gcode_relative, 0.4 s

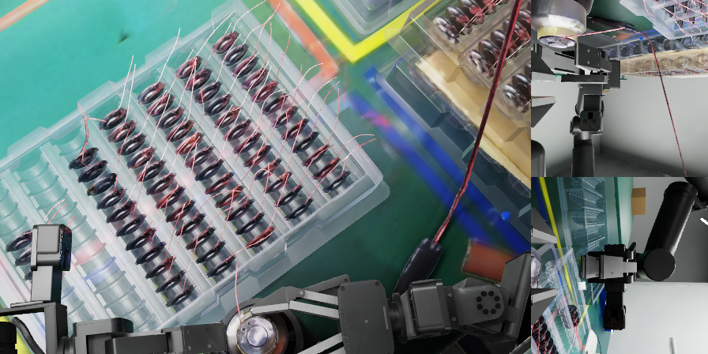R 222 6 107, 50 87 -3, 87 -50 0, 44. L 249 53 147, -50 -87 1, 0 1 100, 15. Camera 187 32 884, 21 -15 -97, -60 -80 0

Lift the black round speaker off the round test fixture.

T1 G91 G1 X0.9 Y0.2 Z1.5 A-0.1 B0.1 C-0.1 S45.9
T2 G91 G1 X-0.5 Y-0.2 Z0.0 A-0.2 B0.1 C-0.1 S15.7
